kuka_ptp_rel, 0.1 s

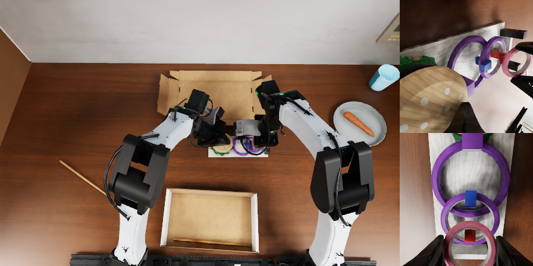R joints 15 122 94 -61 -7 -76, 392 -125 59, 0 12 -99, 100 2 0, 43. L joints -20 125 86 -33 43 -26, 388 -22 58, -5 -73 -69, -2 -69 73, 0. Camera 42 55 868, 42 2 -91, 2 -100 -1

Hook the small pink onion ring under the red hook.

R: GRIP(35.4)
L: PTP_REL {A1 0.01, A2 0.05, A3 -0.02, A4 0.16, A5 0.17, A6 -0.04}
